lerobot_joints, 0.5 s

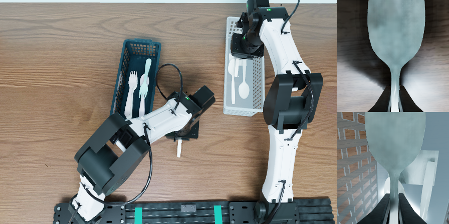R joints 3 142 127 -67 -7 8, 510 -211 57, 13 13 -98, -9 -99 -14, 8. L joints -48 117 75 -48 1 -41, 247 -13 14, -1 -1 -100, -9 -100 1, 8. Camera 14 26 909, 33 0 -95, 0 -100 0
{"right_j1.pos": 2.6, "right_j2.pos": 141.9, "right_j3.pos": 126.7, "right_j4.pos": -67.3, "right_j5.pos": -6.9, "right_j6.pos": 8.2, "right_grip.pos": 9, "left_j1.pos": -47.6, "left_j2.pos": 117.0, "left_j3.pos": 75.1, "left_j4.pos": -48.3, "left_j5.pos": 1.4, "left_j6.pos": -41.3, "left_grip.pos": 9}

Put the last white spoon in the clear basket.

{"right_j1.pos": 2.6, "right_j2.pos": 137.0, "right_j3.pos": 124.9, "right_j4.pos": -67.9, "right_j5.pos": -6.7, "right_j6.pos": 8.5, "right_grip.pos": 25, "left_j1.pos": -45.3, "left_j2.pos": 108.4, "left_j3.pos": 84.3, "left_j4.pos": -66.4, "left_j5.pos": 1.4, "left_j6.pos": -38.9, "left_grip.pos": 25}
